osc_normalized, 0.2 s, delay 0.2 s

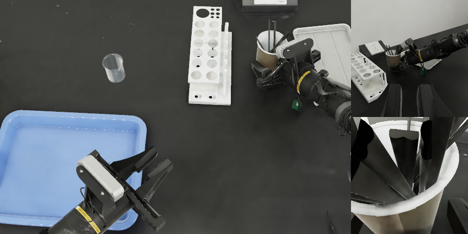R 626 -179 29, 78 47 -42, 52 -86 -1, 67. L 274 60 225, 73 -68 -8, -68 -73 -3, 13. Camera 5 -3 862, 48 5 -87, 4 -100 -4

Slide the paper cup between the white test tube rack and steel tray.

[-0.005, -0.004, -0.008, -0.006, 0.007, 0.000, -0.72, 0.000, 0.000, 0.000, 0.000, 0.000, 0.000, 0.74]
